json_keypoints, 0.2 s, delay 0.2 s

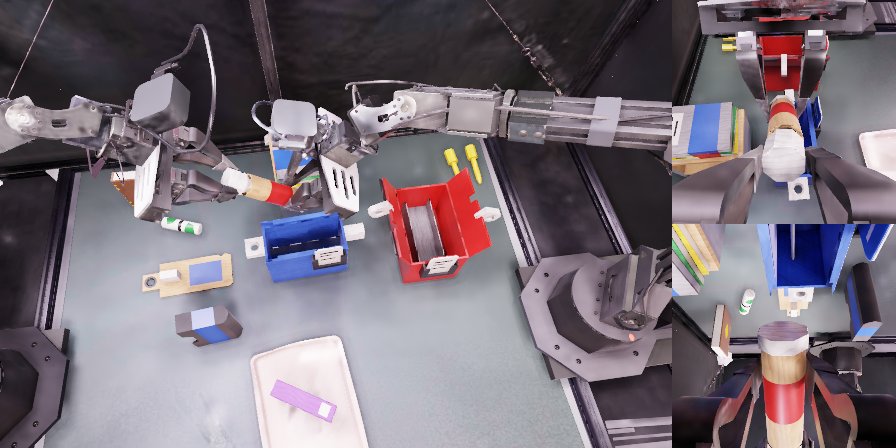R 189 -12 201, -1 72 -69, -100 -1 1, 29. L 189 60 257, -2 -75 -67, -100 2 1, 28. Camera -122 -38 732, 43 -6 -90, -14 -99 0
{"right": {"points": [190.2, -98.4, 284.3, 213.2, -11.5, 201.2, 164.0, -11.8, 201.7]}, "left": {"points": [191.2, 149.7, 336.9, 165.2, 60.6, 257.2, 213.1, 59.9, 256.8]}}

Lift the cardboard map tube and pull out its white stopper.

{"right": {"points": [192.9, -101.0, 282.1, 211.1, -14.9, 198.4, 173.3, -14.9, 198.7]}, "left": {"points": [201.1, 190.5, 365.3, 183.6, 106.8, 279.1, 220.3, 107.8, 278.5]}}
